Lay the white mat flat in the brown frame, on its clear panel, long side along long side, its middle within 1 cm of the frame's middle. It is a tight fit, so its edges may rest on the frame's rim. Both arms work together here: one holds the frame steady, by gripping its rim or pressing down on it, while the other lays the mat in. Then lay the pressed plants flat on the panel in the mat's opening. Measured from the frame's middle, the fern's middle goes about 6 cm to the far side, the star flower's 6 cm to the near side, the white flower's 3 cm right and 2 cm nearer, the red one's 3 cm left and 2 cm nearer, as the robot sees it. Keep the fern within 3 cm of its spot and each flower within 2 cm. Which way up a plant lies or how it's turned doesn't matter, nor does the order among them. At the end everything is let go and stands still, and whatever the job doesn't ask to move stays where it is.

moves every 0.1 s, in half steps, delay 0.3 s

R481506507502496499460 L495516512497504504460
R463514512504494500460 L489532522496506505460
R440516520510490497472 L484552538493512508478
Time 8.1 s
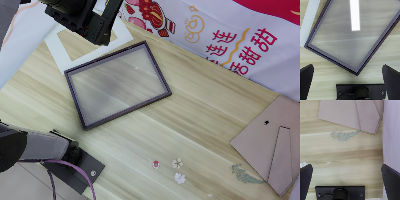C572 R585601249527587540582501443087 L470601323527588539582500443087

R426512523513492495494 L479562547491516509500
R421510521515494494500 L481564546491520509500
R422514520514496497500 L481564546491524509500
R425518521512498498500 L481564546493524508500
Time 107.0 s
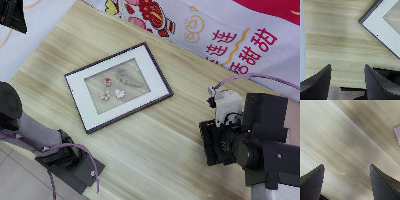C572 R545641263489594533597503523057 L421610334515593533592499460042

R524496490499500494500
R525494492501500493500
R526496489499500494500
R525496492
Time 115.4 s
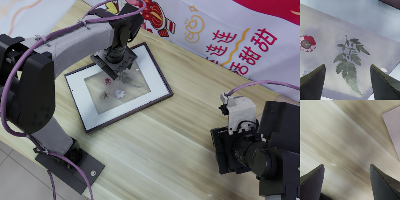C572 R551639259493594533598500522057 L477666328480597516568502574056

L500514500
L499508498
L499506498
L499506498
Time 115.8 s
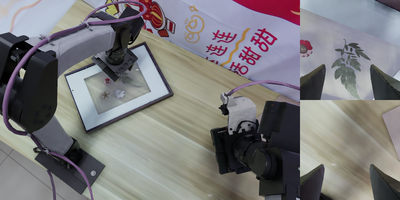C572 R551639259493594533598500522057 L477669328480597516568502574056

L499506498
L499506498
L499506498
L499506498
L499506498
L498506496
L498506496
L498506496
L498504496
L498504496
L498504496498500501460
L498504496498500501460
L496504493496500502460
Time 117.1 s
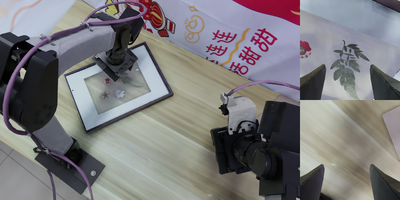C572 R551639259493594533598500522057 L477669329480597517568501574056

L496504493496500502460
L497504495496500502460
L498504496
L498504496
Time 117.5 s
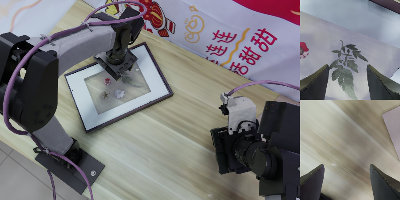C572 R551639259493594533598500522057 L478669329481597518568500574048

L498504496
L498504496
L498504496
L498504496
L498504496
L498504496
L498504496
L498504496
L498504496
L498504496
L498504496
L499496498
L499488498
L500484504
L505480513
L509482522
L510482528
L512484532506500495490
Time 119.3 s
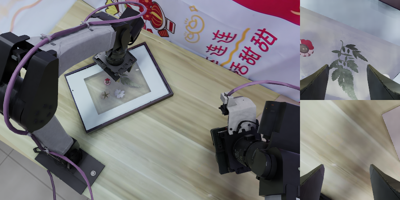C572 R551639259493594533598500522057 L477669328479597515567503574048

L512488532506502495490
L512494528506502495490
L512494528506500495490
L511494526506500495490
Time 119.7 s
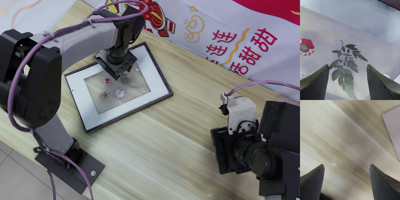C572 R551639259493594533598500522057 L477669328478597513567506574048

L511494526506500495490
L510494524506500495490
L510494524506500495490
L510494524506500495490
L510494524506500495490
L510494524506500495490
L510494524506500495490
L510494524506500495490
L510494524506500495490
L510494524506500495490
L510494524506500495490
L510488524506500495490
L510482524506500495490
L510482524506500495490
L511484526506500495490
L511484526506500495490
L511484526508500494490
L510484524508500494490
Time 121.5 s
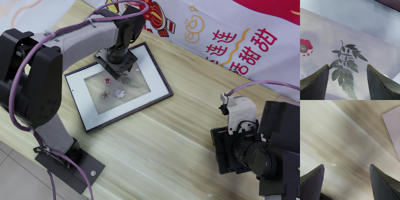C572 R551639259493594533598500522057 L477669328478597513568506573048

L510484524506500495490
L510484524506500495490
L507484519506500495490
L506484512506500495490
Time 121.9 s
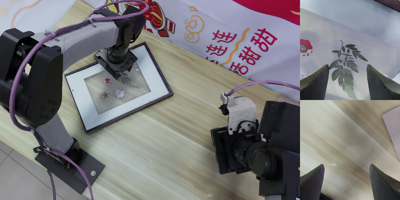C572 R551639259493594533598500522057 L478669329478597513568506573048

L506486508505500497490
L505486506
L505488504
L503490501
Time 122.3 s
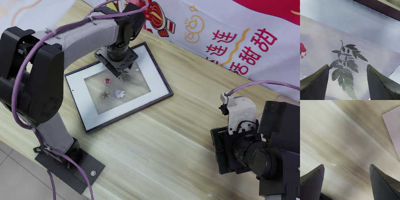C572 R551639259493594533598500522057 L478668331479597514567504574048

L502492499
L502492499
L502492499
L500494500
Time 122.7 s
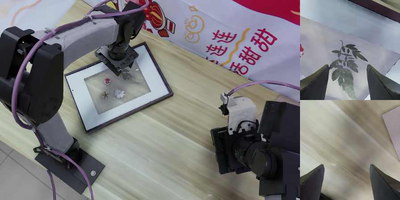C572 R551639259493594533598500522057 L479668332479597515567503574048

hold
hold
hold
hold
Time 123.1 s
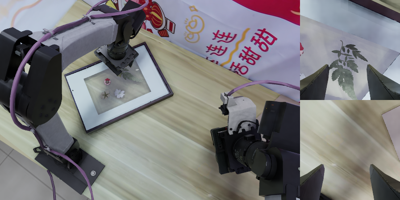C572 R551639259493594533598500522057 L479667332480597516567502574048

L500504500
L500506500
L499510498
L497512499
L496512497
L497512495
L497512495
L497512495
L495512496
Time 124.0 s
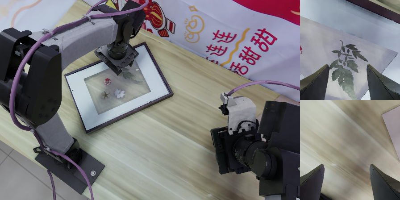C572 R551639259493594533598500522057 L479667332480597517567501574048

L495512494
L494512492
L495512491
L496510493
L495506496
L496506497
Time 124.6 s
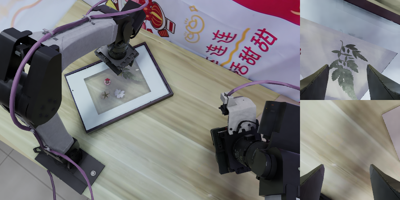C572 R551639259493594533598500522057 L479667332480597517567501574048

L498506496
L499504498
hold
hold
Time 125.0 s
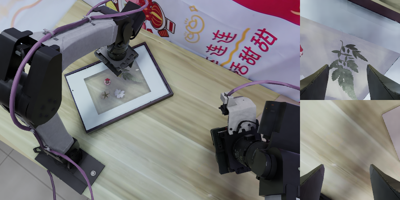C572 R551639259493594533598500522057 L479668332480597516567502574048

hold
L500502500500500500514
L500502500500500500511
L500502500500500500510
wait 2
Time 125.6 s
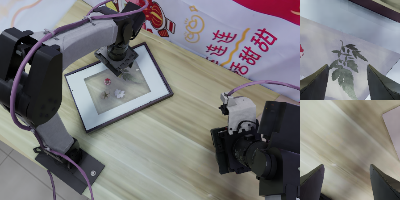C572 R551639259493594533598500522057 L479668332480597516567502574058

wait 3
L500490500
L500480500
L501458502
L504438507
L503416519509504495500
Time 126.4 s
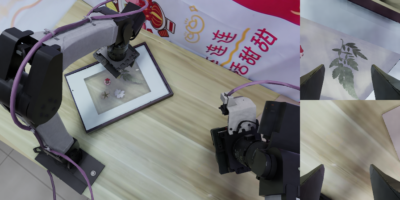C572 R551639259493594533598500522057 L478668331479597515567503574058

L497404524512508492500
L472394524514524493500
L450388526514538493500
L434386521513552495500
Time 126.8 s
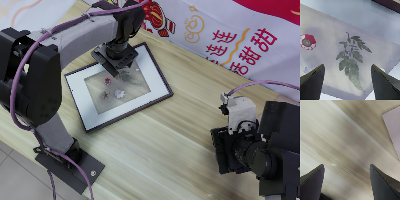C572 R551639259493594533598500522057 L477662329477597511568508573058

L430388516512560496500
L428392513511564494500
L427392511509566495500
L430396509510566497500
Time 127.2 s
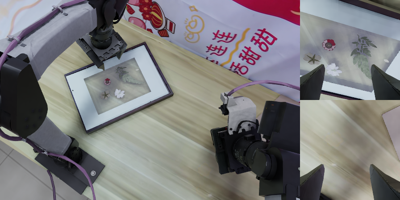C572 R551639259493594533598500522057 L466649332480596518579505562058

L437398508512566496500
L452414507512558496500
L467426506511548494500
L487446505511534494500
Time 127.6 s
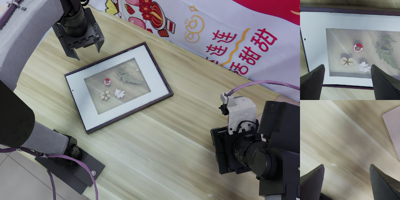C572 R551639259493594533598500522057 L452637332486597522592504540058

L499458503511524494500
L505462502511516494500
L506464503511510494500
L506464503512508494500
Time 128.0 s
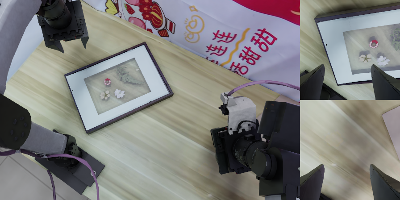C572 R551639259493594533598500522057 L447632333490597524597504524058

L506464503512506494500
L504468503511504494500
L502480504505502497500
L501494502
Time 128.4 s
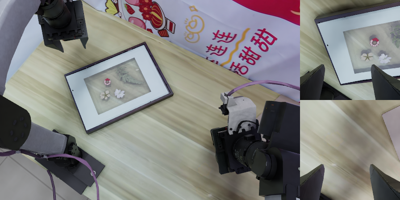C572 R551639259493594533598500522057 L448630333492596526598502521058

hold
hold
hold
hold
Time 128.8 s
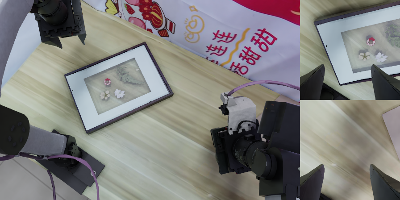C572 R551639259493594533598500522057 L448627333494595529598500519058

hold
hold
hold
hold
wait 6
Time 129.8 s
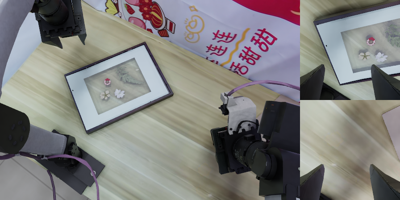C572 R551639259493594533598500522057 L448627333494596529598501519058

done
